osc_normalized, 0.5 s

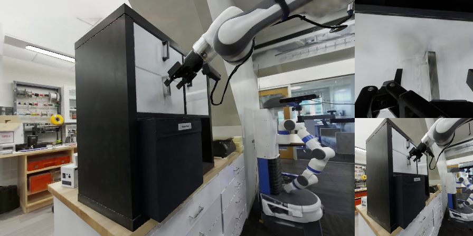R 744 23 503, 83 2 -55, -5 100 -5, 87. Camera 378 523 342, 57 -82 4, -82 -57 -5

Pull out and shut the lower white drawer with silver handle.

[-0.002, 0.001, 0.005, 0.004, 0.000, 0.000, -0.90]
